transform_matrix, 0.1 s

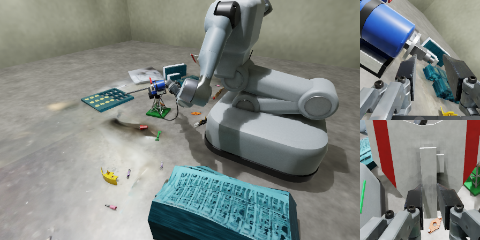R 275 -245 386, 12 89 -45, 94 -25 -25, 17. L 401 6 275, 75 -66 -5, -45 -57 69, 31. Camera -277 1069 770, 41 -73 -54, -87 -49 1
right matrix: 0.327 0.938 0.116 0.275 0.389 -0.246 0.888 -0.245 0.861 -0.245 -0.446 0.386; gripper: 0.017
left matrix: 0.485 -0.447 0.752 0.401 0.497 -0.567 -0.657 0.006 0.720 0.692 -0.053 0.275; gripper: 0.031

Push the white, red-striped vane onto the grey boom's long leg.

right matrix: 0.395 0.902 0.175 0.284 0.304 -0.308 0.902 -0.242 0.867 -0.304 -0.395 0.377; gripper: 0.000
left matrix: 0.449 -0.495 0.744 0.386 0.419 -0.619 -0.664 -0.019 0.789 0.610 -0.071 0.275
